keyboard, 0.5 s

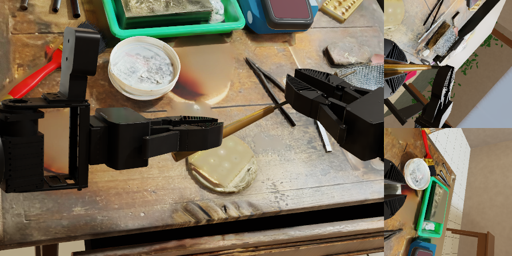R 252 537 480, -59 38 71, 78 4 62, 14. L 142 571 412, 94 14 30, 32 -64 -70, 14. Camera 730, 16 80 58, 98 -20 0

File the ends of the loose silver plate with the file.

R> x6 L> d12 r3 w7 x14
